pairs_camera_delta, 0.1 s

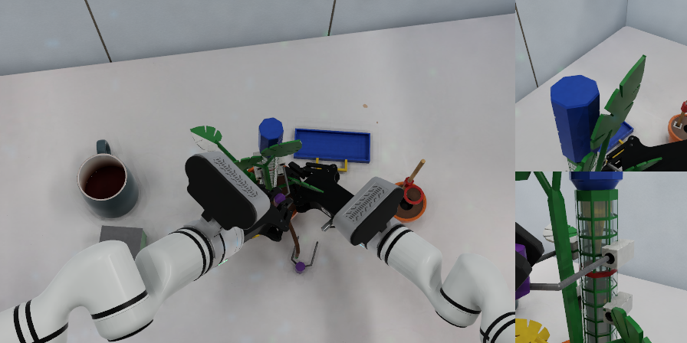R 54 -2 1033, -65 -49 58, 71 -66 24, 5. L 30 38 897, 51 -25 82, 71 66 -24, 15. Camera 1030, 0 -35 -94

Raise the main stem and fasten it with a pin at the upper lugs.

R: position x=+0 y=+0 z=+0 grip=-5 | L: position x=-1 y=-1 z=+1 rotation rx=-0.5 ry=-0.2 rz=-0.5 grip=-2
